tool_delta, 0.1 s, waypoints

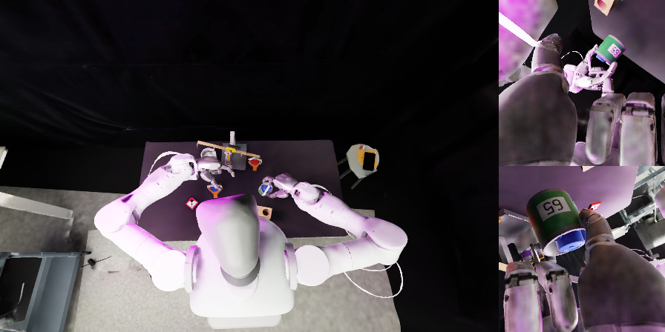R 111 1082 301, -53 85 -4, 28 13 -95, 57, tips -48 -65 196, -46 -140 201, -24 -81 96, -2 -80 90, 17 -88 80. L -100 1022 318, 56 64 -53, 64 7 76, 77, tips -52 56 188, -53 150 194, -24 86 93, -4 87 86, 15 92 76. Camera 1267, 1 93 36, 100 -2 0

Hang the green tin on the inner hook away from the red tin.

R417484504491492458457t500501500i500501500m500500500r500500500l500500500 L500501500500500500502t500501500i500499500r500500500
